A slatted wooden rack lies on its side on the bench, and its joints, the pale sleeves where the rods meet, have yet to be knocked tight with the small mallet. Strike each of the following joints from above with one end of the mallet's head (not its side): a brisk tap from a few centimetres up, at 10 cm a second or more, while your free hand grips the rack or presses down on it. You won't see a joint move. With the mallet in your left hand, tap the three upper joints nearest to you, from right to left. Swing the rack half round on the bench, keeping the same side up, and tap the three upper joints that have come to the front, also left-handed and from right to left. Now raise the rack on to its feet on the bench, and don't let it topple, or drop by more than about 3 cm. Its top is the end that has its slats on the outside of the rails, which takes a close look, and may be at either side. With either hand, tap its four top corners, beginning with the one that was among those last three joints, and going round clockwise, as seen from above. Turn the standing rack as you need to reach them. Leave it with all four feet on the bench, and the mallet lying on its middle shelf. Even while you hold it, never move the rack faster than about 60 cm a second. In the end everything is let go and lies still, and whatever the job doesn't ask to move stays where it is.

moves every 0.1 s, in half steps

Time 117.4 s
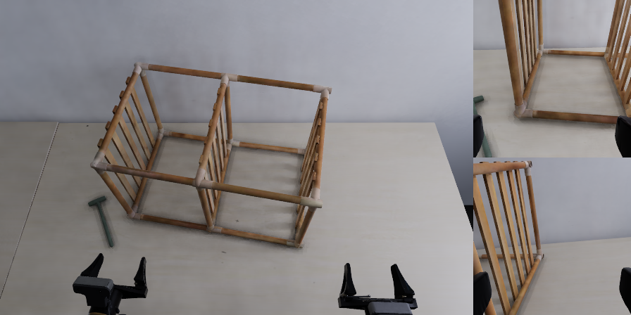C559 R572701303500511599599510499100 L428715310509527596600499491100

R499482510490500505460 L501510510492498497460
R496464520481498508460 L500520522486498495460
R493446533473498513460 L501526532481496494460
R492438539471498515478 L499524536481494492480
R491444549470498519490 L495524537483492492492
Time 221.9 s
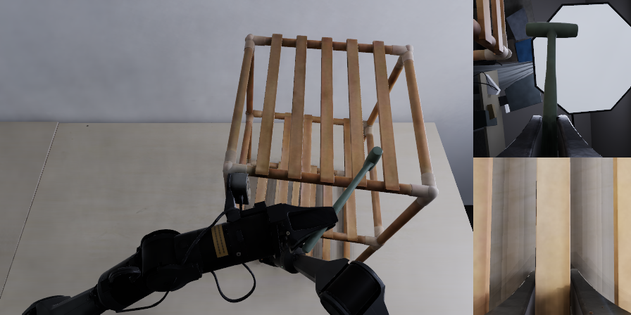C559 R524759335506595532599499484020 L532609292597493522494400493011

R477480516507494505490 L410504508503492506490
R477480516507494505490 L410504508503490506490
R480480518507494505490 L414504508503490506490
R480480518507494505490 L412504508502490504490
R480480518507494505490 L410506508502488502490
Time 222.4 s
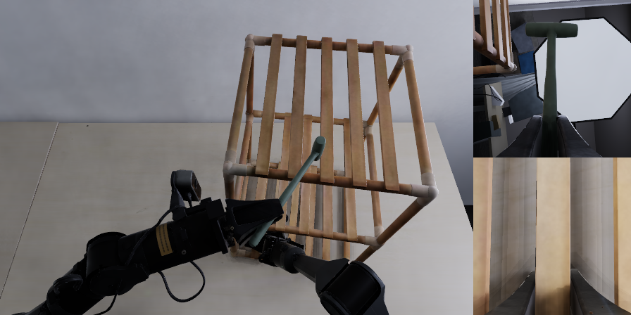C559 R524759335506595532599499484020 L515608294596493529495401490011

R477480516507494505490 L412508506502488500490
R477480516507494505490 L412508504502486500490
R477480516507494505490 L410508504502484498490
R480480518507494505490 L414510502502482498490
R480480518507494505490 L416510502504482496490
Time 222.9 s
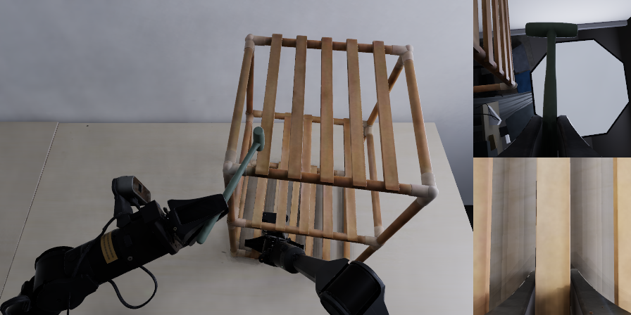C559 R524759335506595532599499484020 L497607296591489540493401488011

R480480518507494505490 L418510500504480496490
R477480516507494505490 L444510499502486498490
R477480516507494505490 L472510499500492500490
R477480516507494505490 L490510501
R480480518507494505490 L496512504
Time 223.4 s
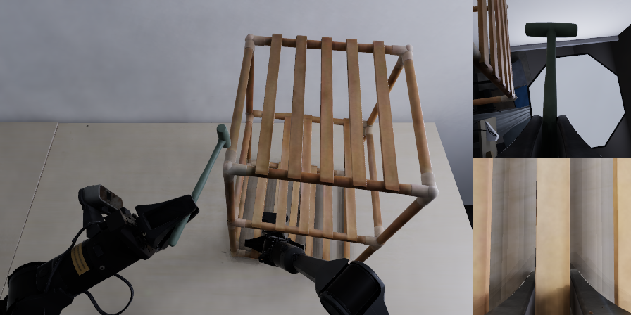C559 R524759335506595532599499484020 L488607296588486546492401486011

R480480518507494505490 L498536504487500507490
R480480518507494505490 L500562504473502515490
R477480516507494505490 L505586506460504520490
R477480516507494505490 L507596507454504522490
R479480516507494505490 L502542500481502510490
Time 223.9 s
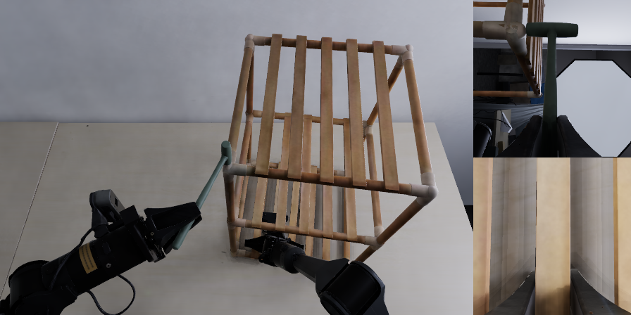C559 R524759335506595532599499484020 L488617297588500547500400501012

R480480518507494505490 L497482494510502495490
R480480518507496507490 L502460502521500492490
R479480516507496507490 L505440512531496487490
R477480516507496505490 L510448539521490490490
R477480516507496505490 L514466561510488495490
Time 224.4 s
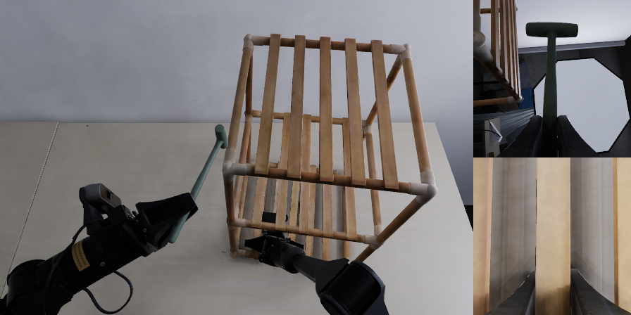C559 R524759335506595532599499484020 L488609299587489548494401489011

R479480516507496507490 L523494578496490500490
R480480518507496507490 L524506586490490503490
R480480518507496505490 L520508585488492503490
R477480516507496505490 L518508583488494503490
R477480516507496507490 L518506583490496503490
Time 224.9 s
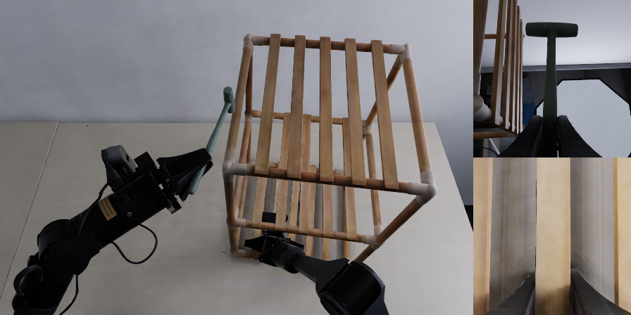C559 R524759335506595532599499484020 L493609317583494556495400495011

R479480516507496507490 L520506583492498503490
R480480518507496505490 L517498579494502501490
R477480516507496505490 L517496579
R477480516507496507490 L517498579498504498490
R480480518507496507490 L517498577498506496490
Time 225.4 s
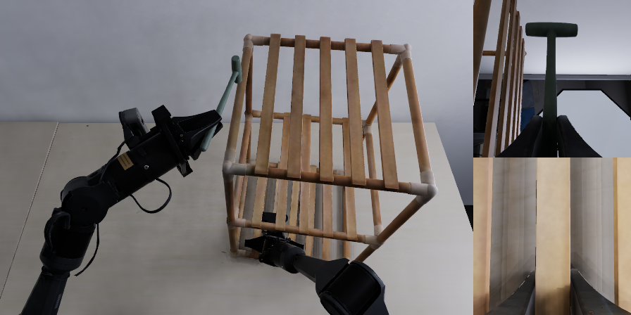C559 R524759335506595532599499484020 L496608334582494556494400499011

R480480518507496505490 L517500577499506494490
R477480516507496505490 L515500577499508494490
R477480516507496507490 L515500577503508494490
R480480518507496507490 L513500577503506492490
R480480518507496505490 L513498577505506489490
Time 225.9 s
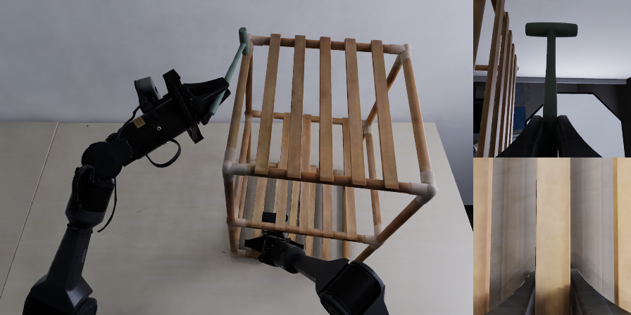C559 R524759335506595532599499484020 L499608352583489554488401499011

R477480516507496505490 L513498577507506489490
R477480516507496507490 L507496552505504491490
R480480518507496507490 L506496544505502491490
R480480518507496505490 L504494542507502489490
R477480516507496505490 L502490544509502489490
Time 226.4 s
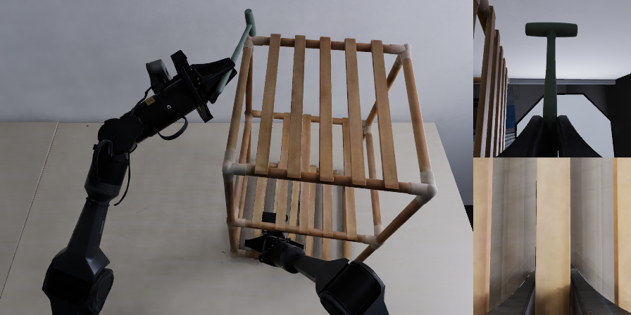C559 R524759335506595532599499484020 L502609363584482552481402496011

R477480516507496507490 L499494534505500491490
R479480516507496507490 L497496528503500494490
R480480518507496505490 L498494524505498493490
R479480516507496505490 L496492522505498493490
R479480516507496507490 L498496522505498493490
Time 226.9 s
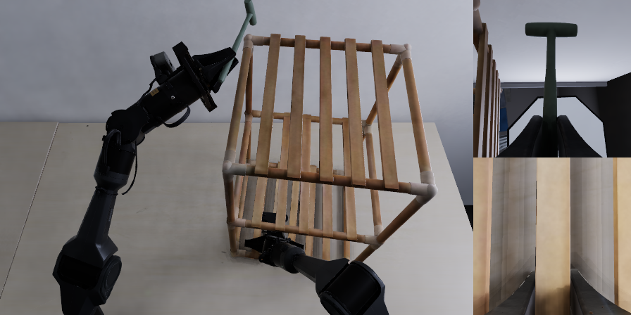C559 R524759335506595532599499484020 L502609369582478552477403494011

R479480516507496507490 L498496520503500494490
R479480516507496505490 L498496520504500496490
R477480516507496505490 L498496518504500496490
R479480516507496505490 L498496516504500496490
R480480518507496507490 L495496511
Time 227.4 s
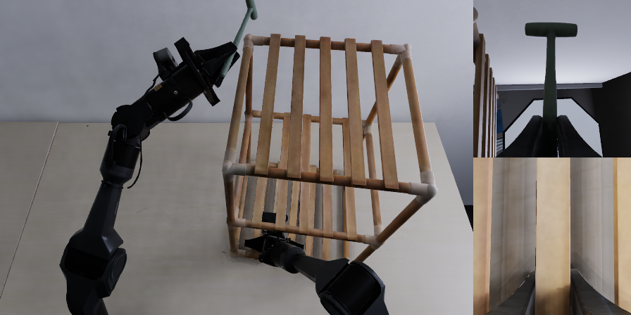C559 R524759335506595532599499484020 L503609373582475552475404493012

R480480518507496507490 L494496505
R479480516507496505490 L494496501
R477480516507496505490 L496494500
R477480516507496505490 L496496500
R479480516507496507490 L496496500
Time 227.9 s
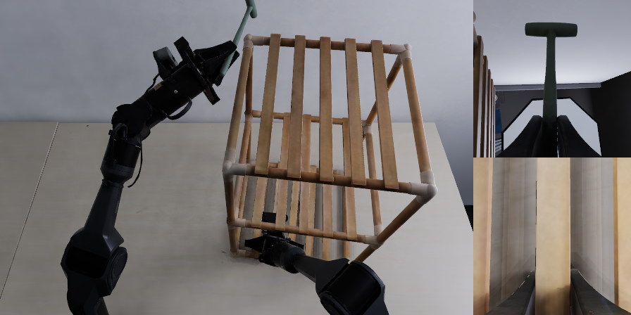C559 R524759335506595532599499484020 L503609374581474552474404492012

R480480518507496507490 L496498500
R480480518507496505490
R477480516507496505490
R477480516507496507490
R479480516507496507490
R480480518507496505490
R479480516507496505490
R479480516507496505490 L496528504488502505490
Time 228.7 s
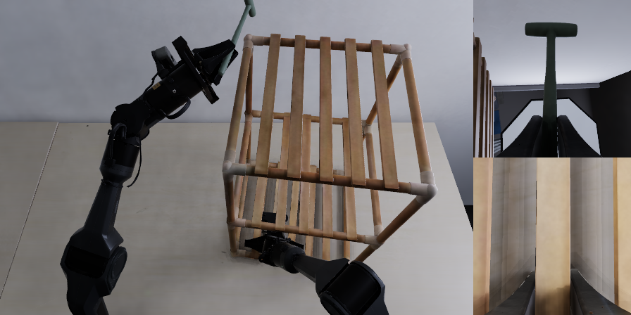C559 R524759335506595532599499484020 L502609374581473552474404492012

R480480518507496507490 L491556509477502510490
R480480518507496507490 L493580511465504513490
R479480516507496505490 L499590508459504516490
R477480516507496505490 L500530496485504507490
R477480516507496507490 L501478488508502497490
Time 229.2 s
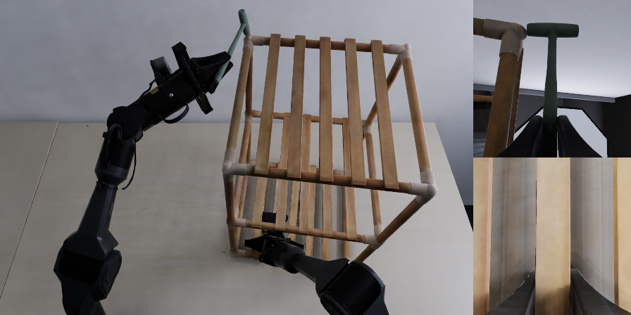C559 R524759335506595532599499484020 L500617376582485555479402506012

R479462516507496507490 L503454488521502492490
R481444516507496505490 L499432484529500489490
R476446524507488505490 L482426480525496490490
R475446532509480505490 L467430473517492490490
R468444543511470505490 L455438470509490493490
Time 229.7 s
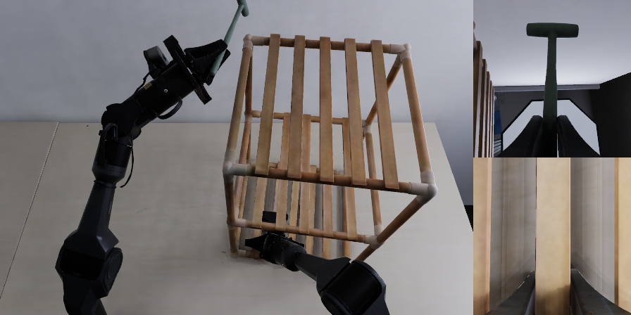C559 R524759335505595529599500485020 L498607373581474553474404492012

R463440554513460505490 L444438463507490493490
R457438560514454505490 L442436457505488493490
R456438562516450504490 L442438455505488493490
R457436558516452504490 L446442457505486493490
R461434556516456504490 L446446461503484492490
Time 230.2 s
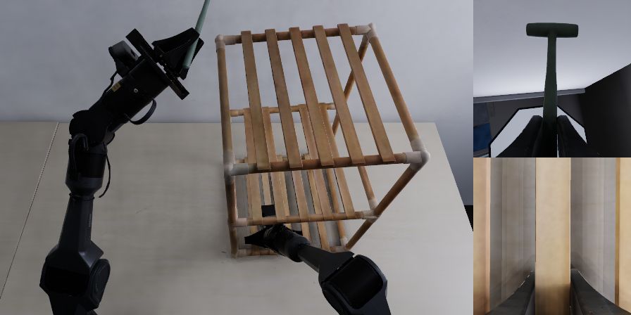C559 R522759339498596528600501504020 L488595366576468556471405485012

R461432556517460506490 L464466475501488494490
R465432554517462506490 L479482488500494496490
R467432551519464506490 L492496499
R468432549518464504490 L496502502
R468432547518464504490 L498502502
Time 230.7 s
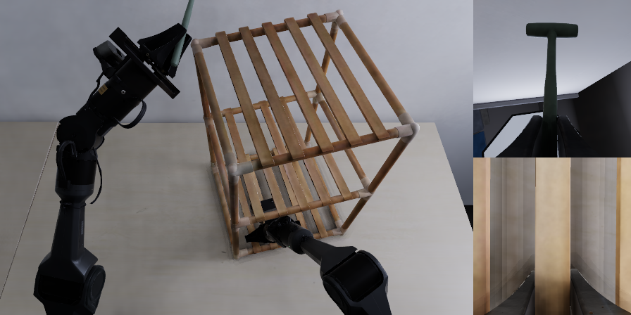C559 R520759342491596525597502524020 L484591363573465559469406482012

R470432547520462504490
R472430545520462504490
R474430543520462504490
R474430543521464506490
R476430540521464506490
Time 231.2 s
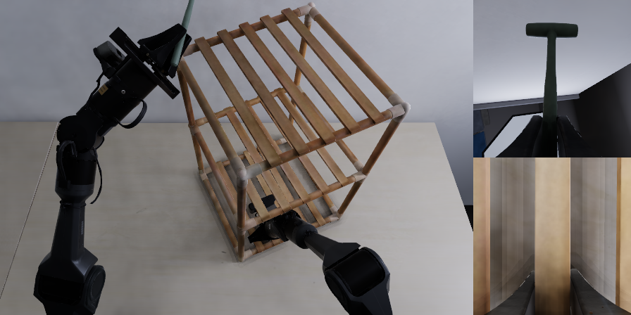C559 R520759343486596523591503541020 L484591363573466560469406483011

R477430538520464504490
R477430536520466504490
R481430536521468506490
R483430534519468506490
R487432531518466504490
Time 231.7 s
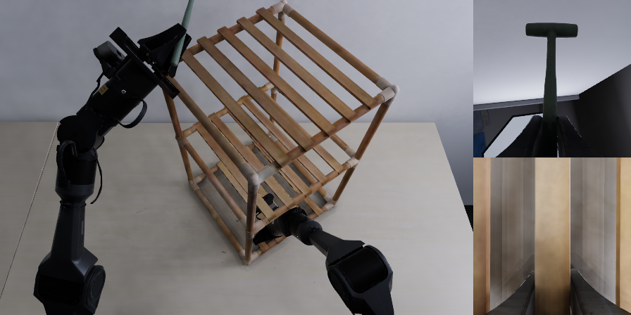C559 R521759344482596521582503557020 L484591363572466560469406483011

R486432527518466504490
R490432525519468506490
R492432521519468506490
R496434518517466506490
R500434516516468504490
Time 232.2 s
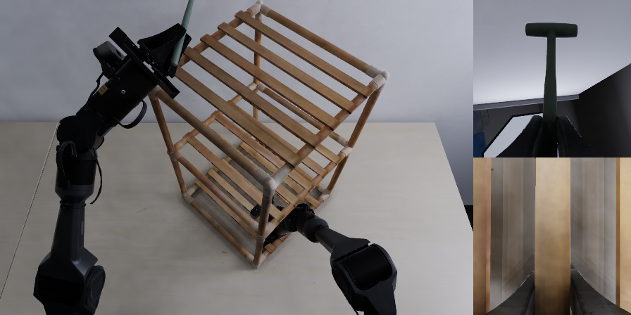C559 R523759343477596518571503571020 L484591363572465560469406483011

R501434512516466504490
R503434510517466506490
R504436504515464507490
R506436501515464507490
R506436499513464509490
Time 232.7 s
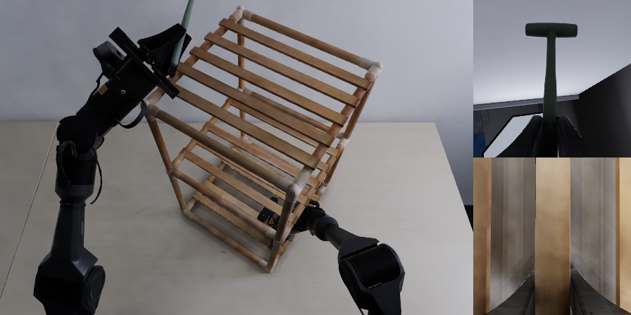C559 R528759341474595514557503582020 L484591363572465560469406483011

R508436497513464509490
R509438493511462511490
R509438491511464513490
R509438489509464513490
R507438487507464515490
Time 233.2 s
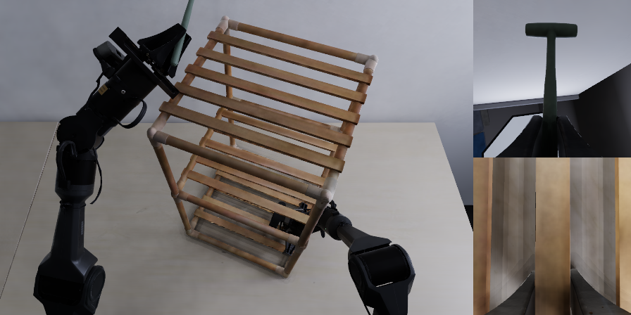C559 R535759337469595509540504592020 L484591363572465560469406483011

R508440483507464515490
R508440481506464518490
R506440477504464520490
R508440475502464520490
R507442471502464520490 L496522504497502508490
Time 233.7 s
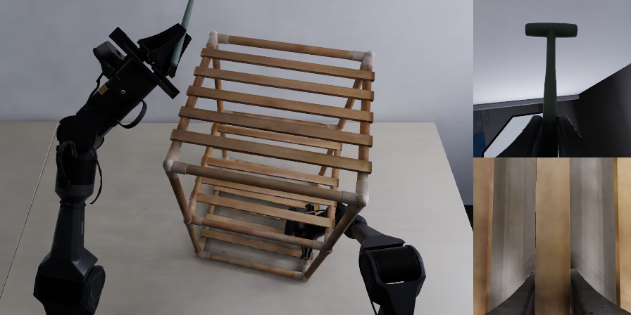C559 R543759333465594503522505597020 L484591363572466560469406483011

R505442469500464522490 L493544509493506515490
R494444476500472520490 L495542509495506514490
R482448484500482518490 L499544506497510514490
R475454490500490516490 L500542502497510514490
R473456494499494514490 L500540502497512514490
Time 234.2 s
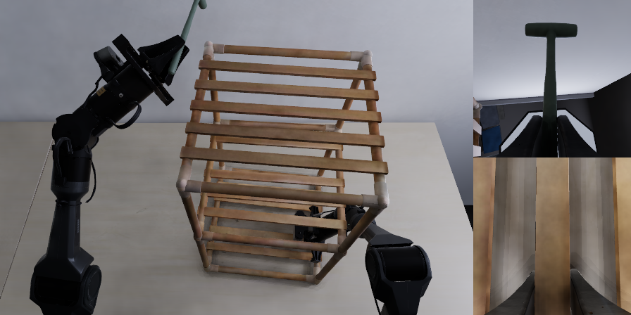C559 R547759331462593499513506599020 L482599366576473559476404488012

R471456493499494514490 L500528498499508510490
R471460493499494514490 L500524498499508508490
R473462494499494514490 L500526502499508508490
R473464494497496514490 L500522500499508508490
R473466492497496514490 L500522500499508508490
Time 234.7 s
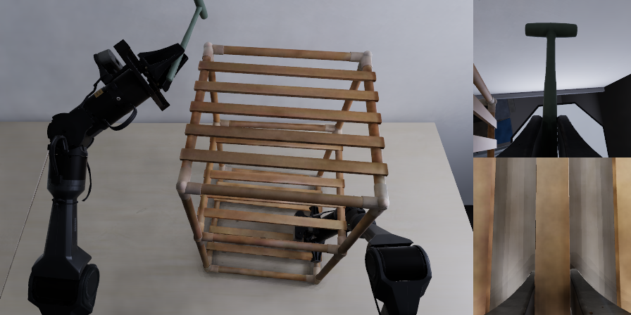C559 R547759331462593499513506599020 L481603365580479556482402489012

R471468495497496514490 L500524504499506506490
R471470495497496514490 L501528506499506506490
R473472494497498514490 L501528506499506506490
R473472494497498514490 L502518502499506506490
R471472495497496514490 L502510500500506504490
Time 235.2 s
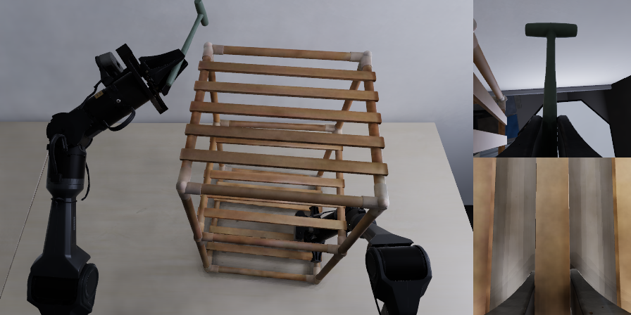C559 R547759331461592499513506599020 L480607366582482555484402491012

R473472494497496512490 L502506500
R473472494497496512490 L502504502
R473472494497498512490 L502504502
R473474494497496512490 L502504502
R477474494497496510490 L502504502
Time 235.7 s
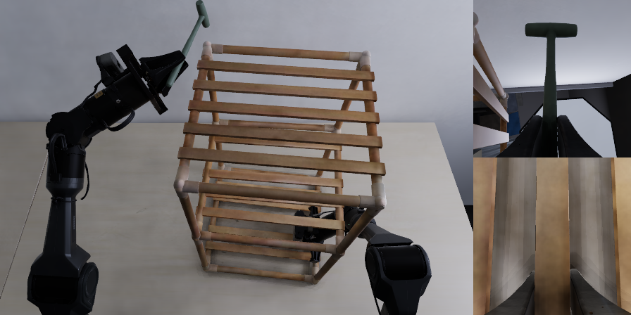C559 R545759331459591499513507599020 L480607366582483554485402491012

R483476494499496508490
R487478495499496506490
R492482499
R496486500
R500488504
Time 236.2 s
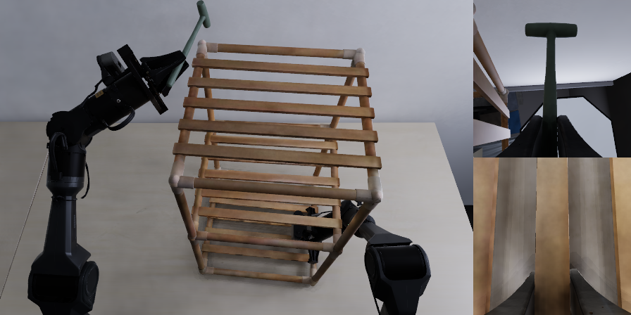C559 R543757329456590495512511599020 L480608366583483553485402491012

R503492506
R505494508506500497490
R505496510506500497490
R505496510
R505500508
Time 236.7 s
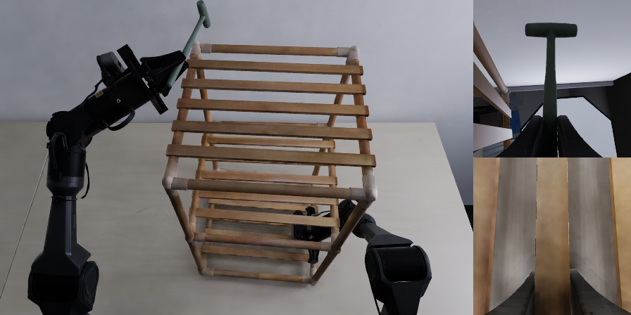C559 R543756329456589496511511599020 L480608366583483553485402491012

R505500506
R505502506
R505502506
R502502504
hold
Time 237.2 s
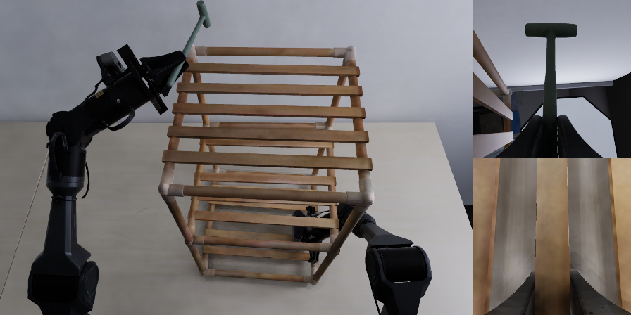C559 R543756330456590497510509599020 L480608366583483553485402491012

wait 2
R502504502 L490500497
R502508502 L482500496
R502510500 L475500494
R500512500 L479502492
R500514500 L483500488
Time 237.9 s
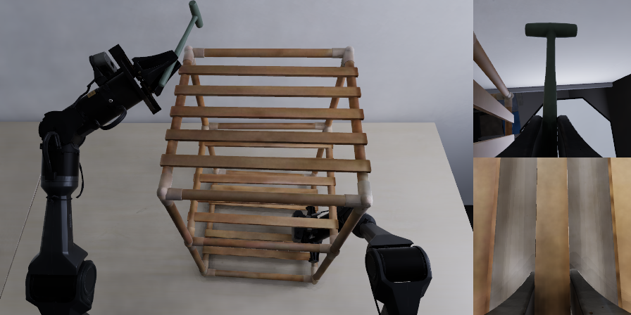C559 R543757330457590498510507599020 L476608366583483554485402491012

R500516498 L485498485
R500520496496502502490 L491496487
R501526494494504503490 L497496488
R501524494494504501490 L499498490
R501520494494504501490 L501498490
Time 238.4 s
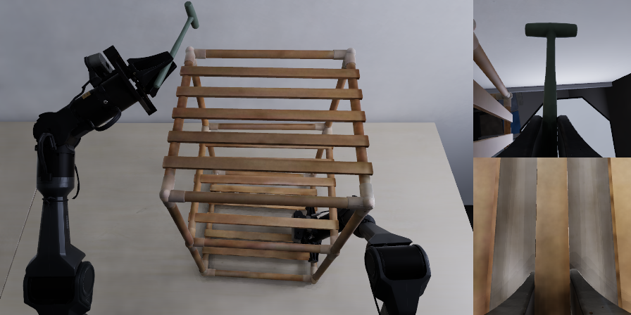C559 R543758331456590498510507599020 L475608365583483554485402491012

R503518494494504499490 L501498492
R503518494494504499490 L501498492
R503518494494504499490 L502500496
R503518494494504499490
R503516494494504499490
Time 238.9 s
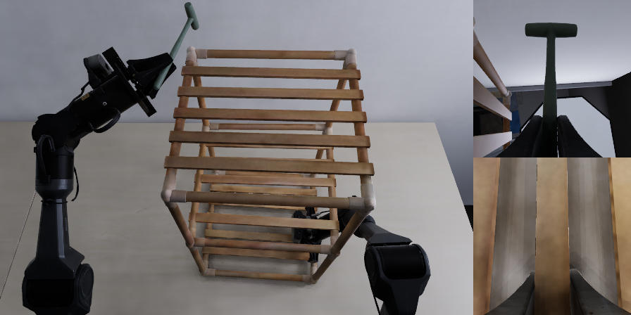C559 R543758331456590498510507599020 L475608364583483553485402491012

R503514494
R501510494
R501506494
R502504496
R502504496
R502504496
R502504496
R502504496
R502504496
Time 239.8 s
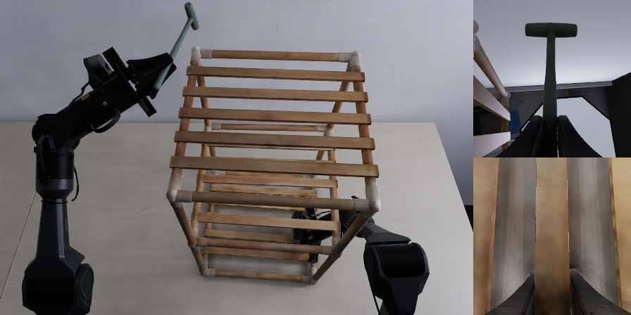C559 R543759331456590497510508599020 L475608365583483553485402491012

R502504496
R502502496
R502502496
R502504496
R502504498
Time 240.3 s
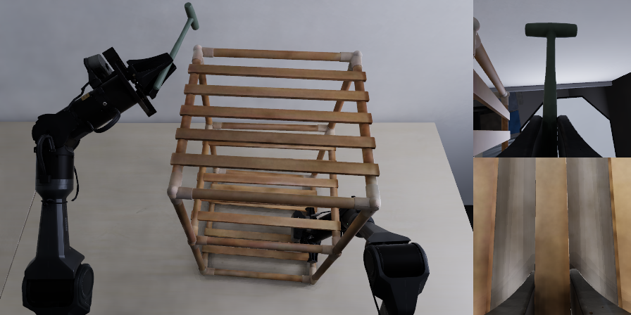C559 R543759331456590497511509599020 L475608365583483553485402491012

R502502498
R502502498
L499524508488500503490
L499550514477500508490
L502576518463502514490
L502590518457502516490
L499536508482500506490
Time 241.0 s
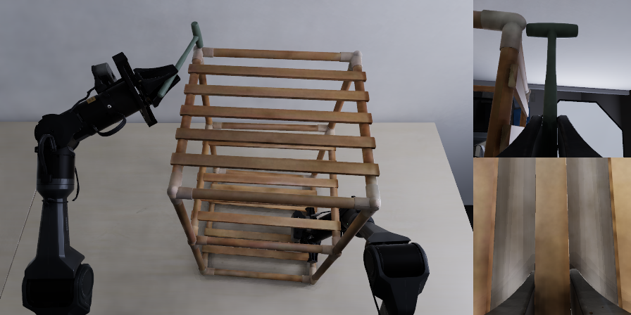C559 R543759331456590497511509599020 L475615365584495554491401505012

L494482503510498495490
L497460492522498494490
L500438480531498493490
L506444457530498501490
L512454437529500509490
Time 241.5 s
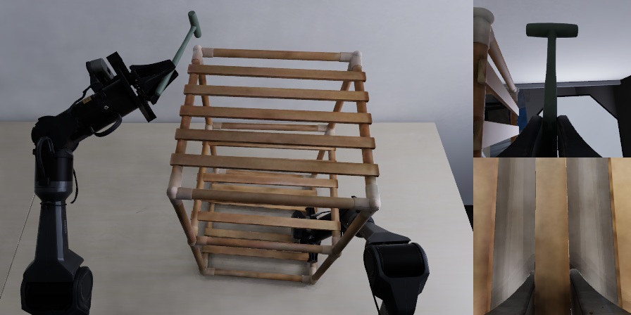C559 R543759331456590497511509599020 L476609362584487553490401491011

L518470418524502518490
L522486416520504522490
R500502498500498500520 L524504415517504527490
R500502498500498500520 L524512417515504527490
R500502498502498500517 L523516420515504527490
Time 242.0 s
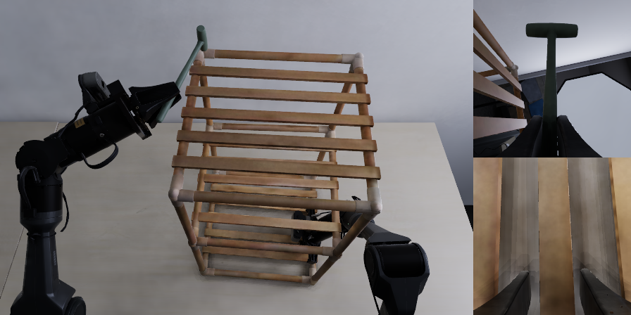C559 R542758330455589495513512598038 L479606344587491548503403477011

R503502506508494499500 L521516420517504527490
R517482506508494497500 L521520420517502527490
R529458505506496497500 L521520420519502526490
R551446507 L521520420520502524490
R561438506 L519520422520502522490
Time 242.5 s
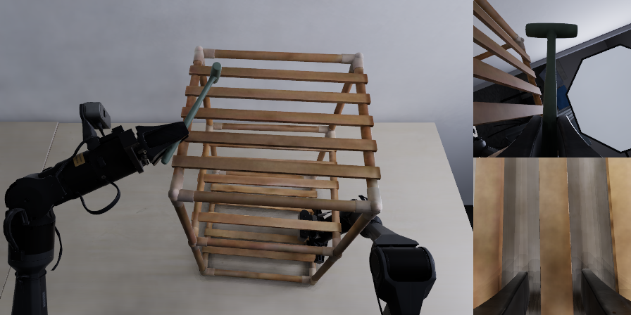C559 R549756329457590495513511598039 L483609326589500545518408464011

R567442506 L521522422522504520490
R571448507504496500500 L521520424522506520490
R575454505 L521520428522508518490
R579460503504496498500 L520518432522508516490
R578464499504496498500 L522518432521512512490
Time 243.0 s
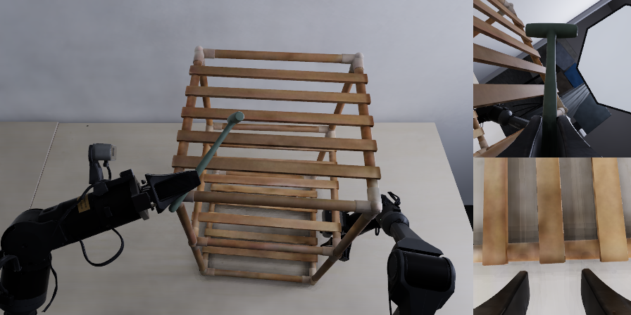C559 R563751329457590494515513598039 L487613310592505538525417451011

R578466499502496496500 L524518431521514512490
R578468497502496496500 L524518431519516510490
R580472497499496494500 L524520431517518510490
R552476499502494496500 L524524433515520511490
R524480502504494500500 L524528435515520511490
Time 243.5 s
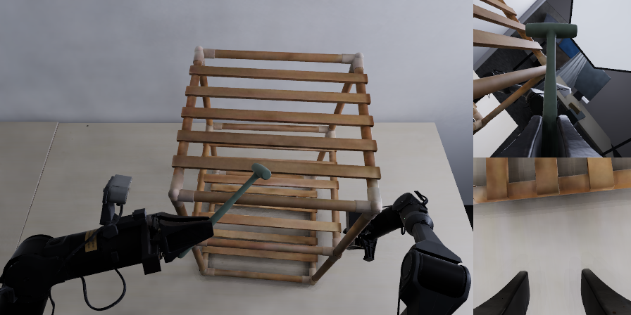C559 R579748327461592493518515597039 L492619291597510522522427436011

R504484504504494502500 L524536439511520513490
R498486504504494502500 L525542443509520515490
R496486504504494502500 L524554456504514520490
R496486504504494502500 L525564468502510522490
R497486506502494502500 L526574494496500524490
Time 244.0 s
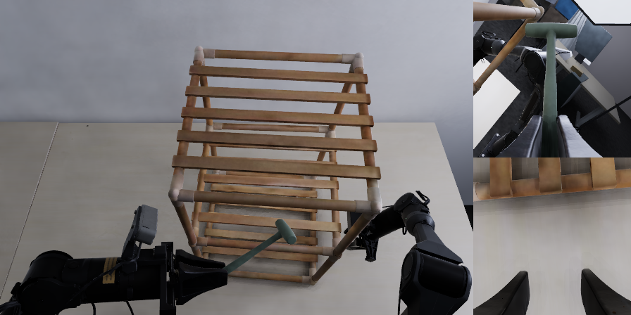C559 R580747327460591493516515598039 L496630279597523508521433429011

R499488506 L527578512494492527490
R498492504 L527578530494484527490
L528578540494478527490
L529576552498474526490
L529576557501474528490
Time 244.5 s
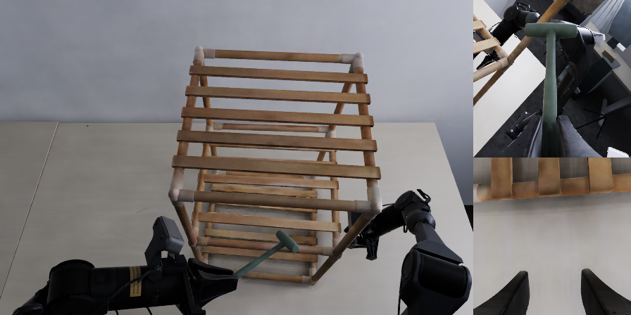C559 R580746328460591493515514598039 L498645281590541515540438433012

L532576565503472528490
L532574567505472528490
L531570569507470528490
L529568570509470527490
L525562572513470527490
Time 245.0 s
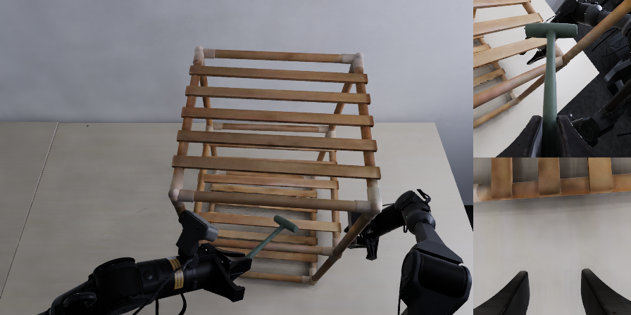C559 R580746328460591493515514598039 L503660293575559531563451440012

L523562574517470529490
L521560578519468528490
L522558580521468528490
L522548584523468528490
L522542584525468526490
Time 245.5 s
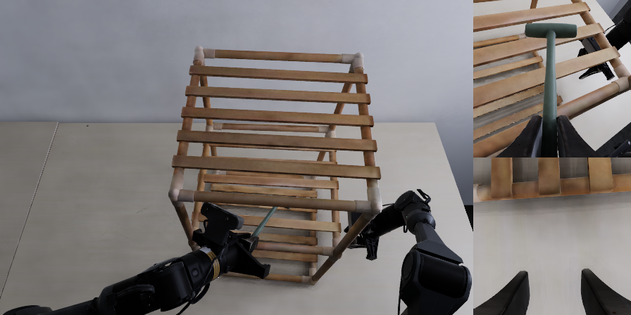C559 R580746328460591493515514598039 L506672307553567552582474450012

L524528586528470523490
L526520588530472519490
L529510592528474515490
L530506590527478514490
L520500564519484508490
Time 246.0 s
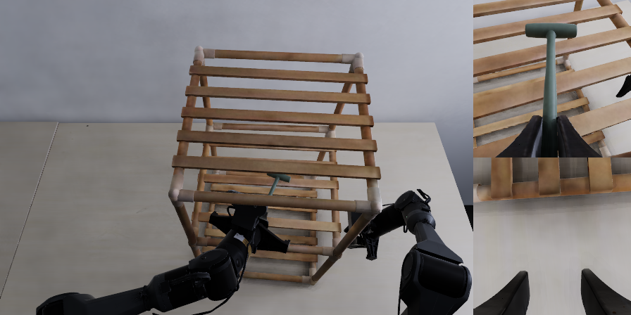C559 R580746328460591493515514598039 L511677322536564568591493459012

L516502561514488505490
L513504557512490503490
L516506559510492501490
L516502543510494499490
L517506531508498497490
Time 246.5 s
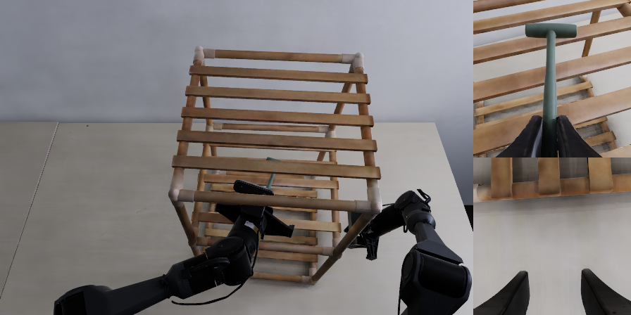C559 R580746328460591493515514598039 L513681331528561574594500465012

L514510523508498495490
L512514521506498495490
L510518519
L510520517
L510518517
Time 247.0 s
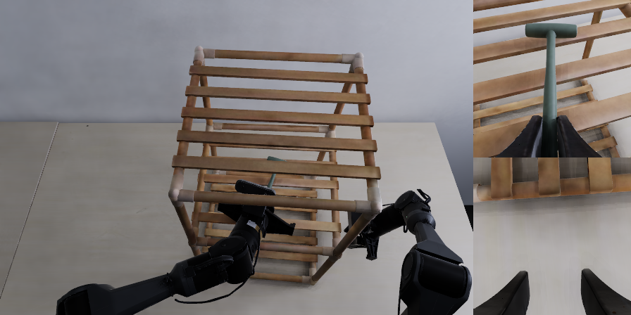C559 R580746328460591493515514598039 L514683333528560575594499465012

L510518517
L507516515
L507512513
L507506511
L507502511
